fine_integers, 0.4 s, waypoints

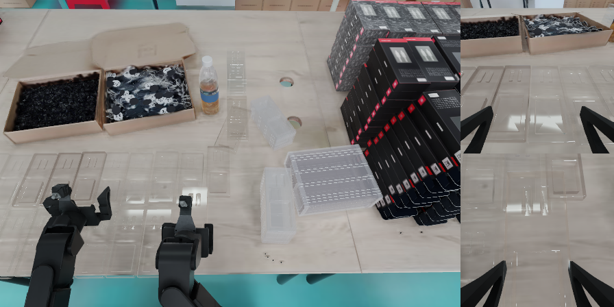R 344 -49 74, 58 -5 -82, -5 -100 3, 70. L 448 233 84, 93 1 -36, 1 -100 -1, 99. Camera 137 -130 764, 53 -2 -85, -2 -100 2
34398,-4889,7443,29552,-554,9404,7030,44811,23345,8428,-25768,1,-17771,9935

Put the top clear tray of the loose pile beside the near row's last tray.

29420,-2703,2870,29977,-492,9158,5930,44806,23540,8264,-25772,1,-17766,9935
